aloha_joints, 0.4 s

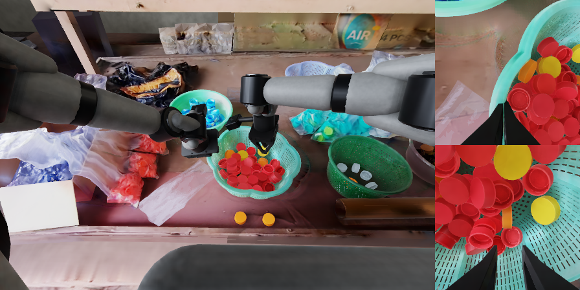R joints -65 15 -75 -80 5 78 -59, 511 -78 87, -3 -18 -98, 94 -34 3, 24. L joints -76 38 -101 -92 123 5 18, 501 87 86, 46 -31 -83, -11 -95 30, 1. Torso joints 612. Base. Camera 62 58 564, 69 1 -72, 2 -100 0
[-1.330, 0.659, -1.762, -1.598, 2.155, 0.089, 0.307, 0.01, -1.137, 0.254, -1.308, -1.401, 0.093, 1.355, -1.021, 0.26, 0.612, 0.000, 0.000, 0.000]

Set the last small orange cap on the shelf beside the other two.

[-1.330, 0.659, -1.762, -1.598, 2.155, 0.089, 0.307, 0.00, -1.135, 0.240, -1.316, -1.376, 0.131, 1.345, -0.973, 0.26, 0.612, 0.000, 0.000, -0.001]
